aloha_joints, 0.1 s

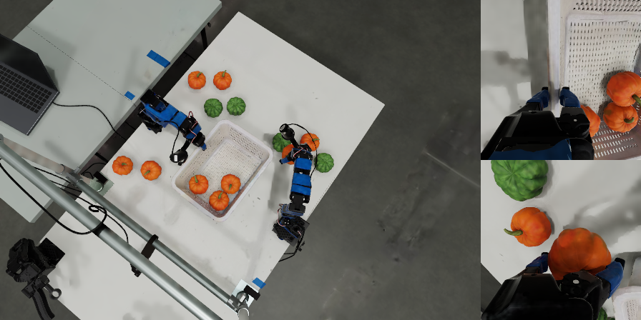R joints 64 -1 8 56 139, 227 -186 98, 39 22 -90, -90 29 -32, 73. L joints -5 -6 13 71 2, 13 93 98, 1 -22 -98, 5 -97 22, 14. Camera -167 -240 1282, 19 16 -97, 64 -77 0
[-0.080, -0.103, 0.223, 1.243, 0.040, 0.13, 1.118, -0.011, 0.147, 0.980, 2.431, 0.66]

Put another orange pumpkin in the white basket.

[-0.080, -0.103, 0.223, 1.243, 0.040, 0.00, 0.946, -0.055, -0.053, 1.000, 2.357, 0.30]
